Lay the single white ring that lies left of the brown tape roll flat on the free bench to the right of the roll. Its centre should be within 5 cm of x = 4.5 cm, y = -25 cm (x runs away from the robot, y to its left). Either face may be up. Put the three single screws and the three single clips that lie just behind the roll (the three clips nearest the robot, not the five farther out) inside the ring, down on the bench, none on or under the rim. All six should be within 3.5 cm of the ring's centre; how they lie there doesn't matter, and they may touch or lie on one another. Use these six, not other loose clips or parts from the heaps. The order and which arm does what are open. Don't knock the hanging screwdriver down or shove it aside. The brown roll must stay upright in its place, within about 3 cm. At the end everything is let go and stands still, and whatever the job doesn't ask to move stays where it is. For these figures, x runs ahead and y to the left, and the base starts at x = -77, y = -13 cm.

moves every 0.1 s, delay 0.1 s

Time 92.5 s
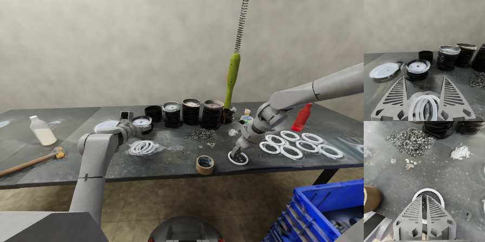C529 R574639393486594531591500541012e618512305 L437607420499543590600501501119e432597268 E500530

R503481493
R507476487501500500500
R517470477502500501540
R524466472503500501540
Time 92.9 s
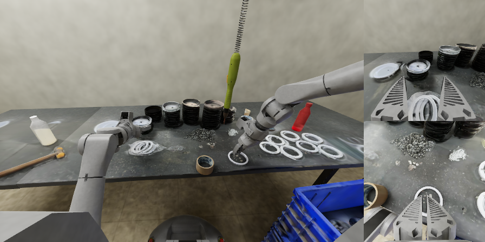C529 R577630388485594531591501542030e622509298 L437607420499543590600501501119e432597268 E500530

R520470478503501501540
R514475485503500500540
R508486493502500500532
R503494499501500500516
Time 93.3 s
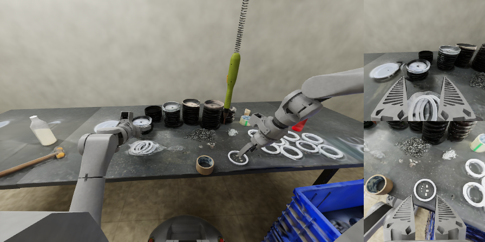C530 R582621380484593534591501541087e628508287 L437607420499543590600501501119e432597268 E500530

R503499500500500499505
R503501499
R502501499
R502500499
R502500499
R502500499
R502500499
R502501499
R502500499
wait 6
